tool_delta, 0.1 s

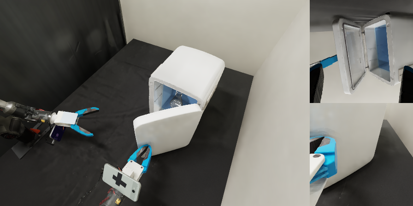R -33 689 243, 53 15 84, 85 -10 -52, 0. L -295 706 380, 98 19 -7, 10 -11 99, 117. Camera 874, 0 82 58, 100 0 0

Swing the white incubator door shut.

R505468526506499503500 L500500500500500500501
